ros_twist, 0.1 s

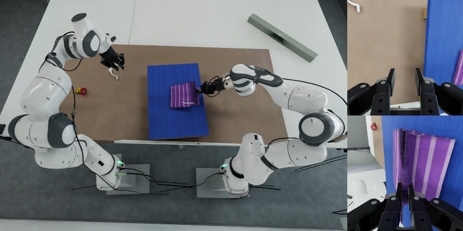R 413 -150 168, -10 86 -50, 6 -49 -87, 12. L 485 315 292, 0 -26 -97, 8 -96 26, 34. Camera -197 -1 1182, 40 0 -92, 2 -100 1

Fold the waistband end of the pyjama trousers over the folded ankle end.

right_twist: {linear: {x: 0.000, y: 0.000, z: 0.000}, angular: {x: 0.00, y: 0.00, z: 0.00}}
right_gripper: {position: 0.000}
left_twist: {linear: {x: 0.000, y: 0.000, z: 0.000}, angular: {x: 0.00, y: 0.00, z: 0.00}}
left_gripper: {position: 0.034}
